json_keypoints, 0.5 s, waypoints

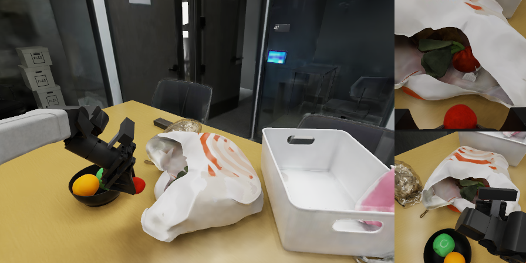R 352 81 112, 51 -49 -71, -70 -72 -1, 38. Camera 72 -319 510, 74 49 -46, 54 -84 -2
{"arm": {"points": [290.1, 139.5, 197.1, 371.9, 101.6, 112.8, 331.2, 60.0, 112.1]}}

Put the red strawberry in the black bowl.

{"arm": {"points": [278.6, 183.0, 216.8, 352.0, 184.0, 118.2, 338.6, 132.7, 122.1]}}
